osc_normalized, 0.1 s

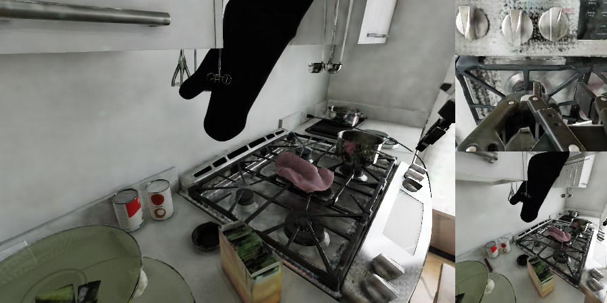R 317 -407 181, 34 -1 -94, -3 100 -3, 42. Camera 274 561 503, 65 -62 -43, -69 -72 -1

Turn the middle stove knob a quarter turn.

[-0.037, -0.007, -0.073, 0.004, -0.001, 0.013, 0.05]
